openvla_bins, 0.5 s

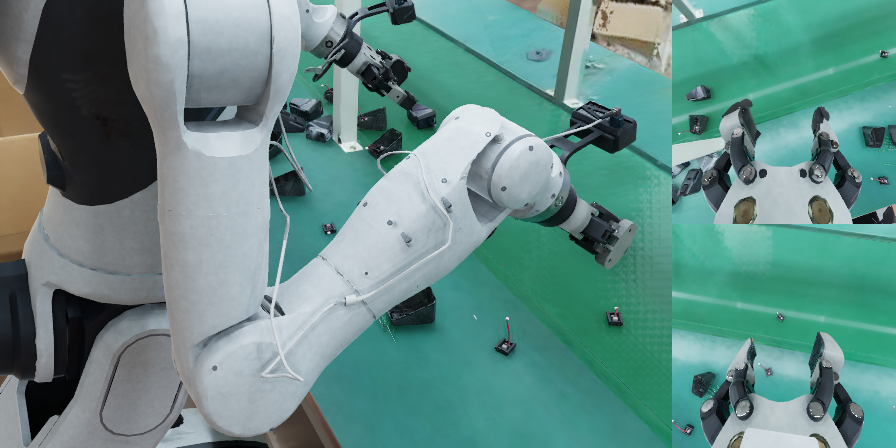R 312 10 933, 65 30 69, 55 44 -71, 77. L 113 -216 1269, 78 47 41, 11 55 -83, 77. Camera 696, 0 -84 -54

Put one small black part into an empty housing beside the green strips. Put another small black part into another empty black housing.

116 149 141 108 108 141 80 104 173 98 140 161 174 80
